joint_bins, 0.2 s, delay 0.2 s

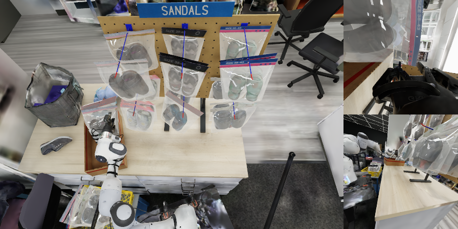R joints -106 -75 103 -95 13 179 147, 830 225 239, 92 -30 -25, 25 -1 97, 59. Camera 10 -1 1447, 48 -12 -87, -35 -94 -6

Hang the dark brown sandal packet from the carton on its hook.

128 129 128 128 130 128 126 171
